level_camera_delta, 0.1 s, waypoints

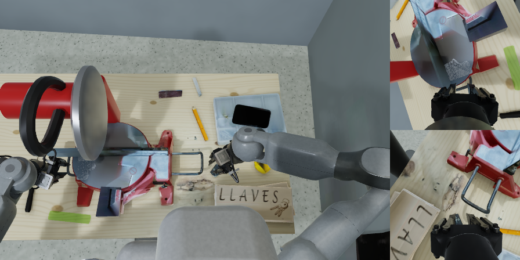R 87 1209 319, -28 96 0, -50 -14 86, 30. L -429 1139 295, 14 94 31, -35 34 -87, 32. Camera 1294, 2 93 36, 100 -2 0

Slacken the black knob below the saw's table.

R501501500500501500499 L595509484501535510504
